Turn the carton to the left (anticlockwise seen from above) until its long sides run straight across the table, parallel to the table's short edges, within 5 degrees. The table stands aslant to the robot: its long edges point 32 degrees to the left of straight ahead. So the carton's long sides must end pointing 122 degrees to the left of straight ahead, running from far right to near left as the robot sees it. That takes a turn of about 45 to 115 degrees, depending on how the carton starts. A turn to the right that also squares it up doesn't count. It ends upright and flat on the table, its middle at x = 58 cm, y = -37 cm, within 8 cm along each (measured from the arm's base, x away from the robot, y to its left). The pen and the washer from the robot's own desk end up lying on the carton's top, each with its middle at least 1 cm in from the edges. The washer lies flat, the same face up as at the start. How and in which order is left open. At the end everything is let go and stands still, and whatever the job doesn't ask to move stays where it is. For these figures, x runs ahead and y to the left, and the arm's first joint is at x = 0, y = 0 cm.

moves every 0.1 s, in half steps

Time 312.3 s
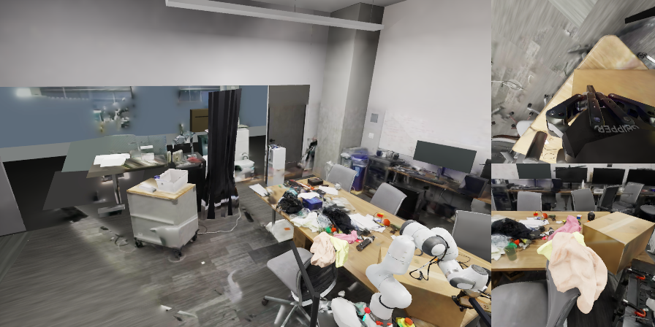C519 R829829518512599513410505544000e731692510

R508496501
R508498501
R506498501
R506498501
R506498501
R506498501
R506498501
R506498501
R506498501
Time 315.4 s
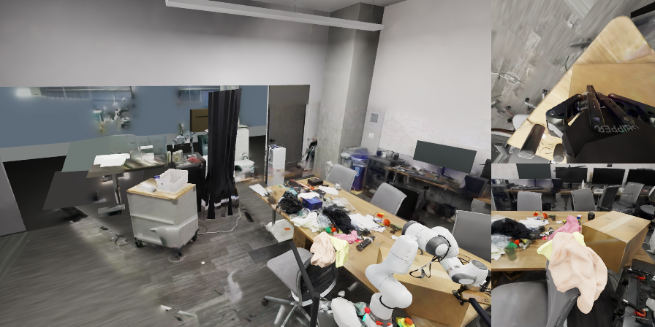C519 R839830529512598514408506539000e738696515

R558500590500482502500
R556498592500482502500
R553496594500482502500
R551496595502482502500
R551496597501480504500
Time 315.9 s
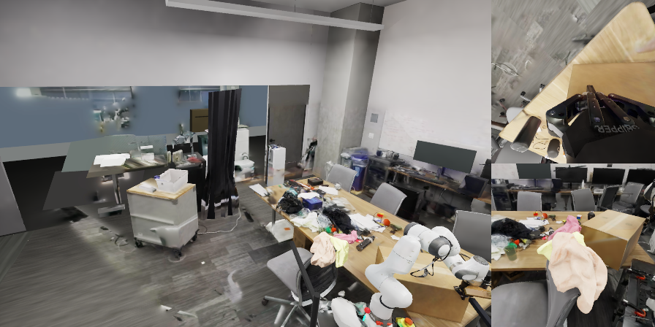C519 R849830539511598515405506530000e744701518

R549502597501480504500
R548506599501482504500
R546506600502482502500
R546510602502482502500
R543508604502482502500
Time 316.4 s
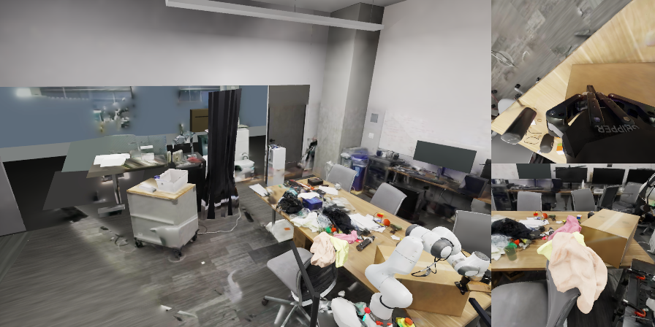C519 R857830549510598516402506521000e750706521

R541504604501482504500
R539502603501482504500
R537500605502482502500
R537500607500484500500
R533500606500484498500
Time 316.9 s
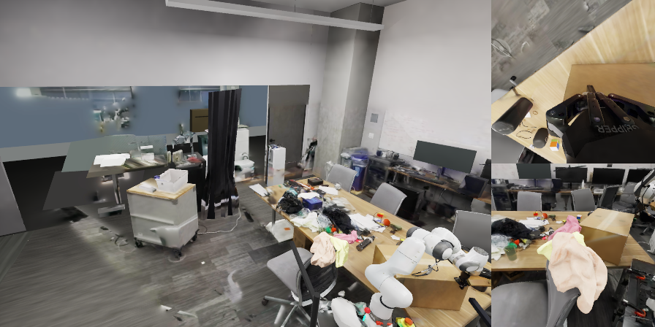C519 R864830560509598516401507511000e755712525

R530498608501484496500
R530502610503484496500
R530506610503484496500
R530510610503484496500
R528510609503484496500
